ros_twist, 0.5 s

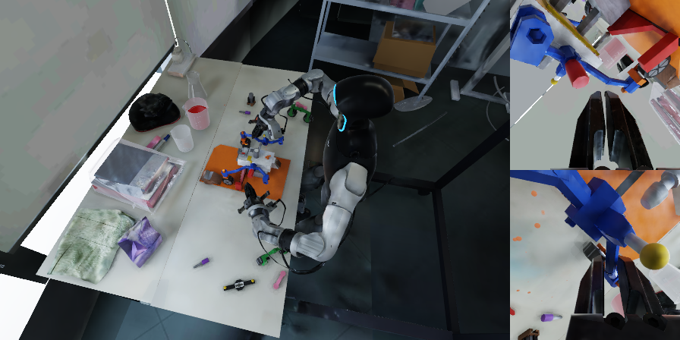R 313 -129 90, 39 23 -89, 63 65 44, 10. L 300 98 94, 45 -89 -10, 59 38 -71, 0. Camera 200 532 902, 9 -53 -85, -99 -16 0

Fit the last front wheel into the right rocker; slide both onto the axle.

right_twist: {linear: {x: -0.001, y: 0.001, z: -0.001}, angular: {x: 0.00, y: 0.00, z: 0.01}}
right_gripper: {position: 0.000}
left_twist: {linear: {x: -0.001, y: -0.001, z: -0.001}, angular: {x: 0.01, y: 0.00, z: 0.00}}
left_gripper: {position: 0.000}
